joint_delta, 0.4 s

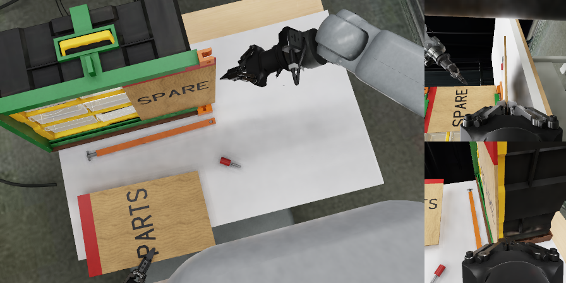R joints -20 34 -41 83 34 -6 -44, 474 -118 162, 15 72 -68, 98 -19 1, 0. L joints 79 -42 41 -72 58 19 -64, 137 142 58, 72 -67 -17, -13 12 -98, 4. Camera 120 1 1197, 20 -5 -98, -25 -97 0

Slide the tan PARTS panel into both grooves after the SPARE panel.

R456465487615580402699500 L489508504482526519522496
